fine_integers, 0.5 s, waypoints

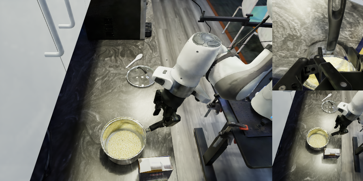R 595 168 148, 26 7 -96, -28 96 -1, 51. Camera 697 523 739, -3 -65 -76, -100 5 0
59504,16797,14840,-4133,28453,433,5059

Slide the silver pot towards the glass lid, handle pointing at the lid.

61174,17262,9771,-4141,28532,495,4559
